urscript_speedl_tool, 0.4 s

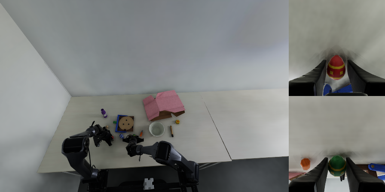R -71 970 352, -1 76 65, -100 -1 0, 30. L -261 968 340, 24 96 12, -49 1 87, 36. Camera 987, 1 77 64, 100 -2 0

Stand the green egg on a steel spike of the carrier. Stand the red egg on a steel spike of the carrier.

speedl(in_tool([0.000, 0.000, 0.000, 0.00, 0.00, 0.00]), a=5) # right
rq_move(191) # right
speedl(in_tool([0.000, 0.001, 0.000, -0.01, 0.00, 0.00]), a=5) # left
rq_move(133) # left
